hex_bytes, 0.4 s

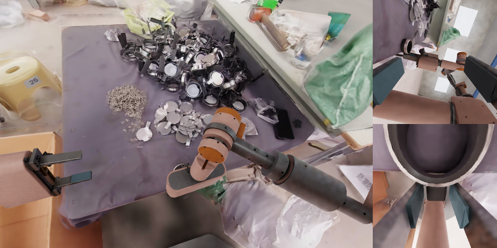R 76 554 117, -1 100 -1, 94 2 33, 31. L -196 418 131, 95 7 31, -1 -97 25, 76. Camera 575, 11 83 54, 99 -13 0

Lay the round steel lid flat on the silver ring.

7F980179A80080080081080080080080080080006A
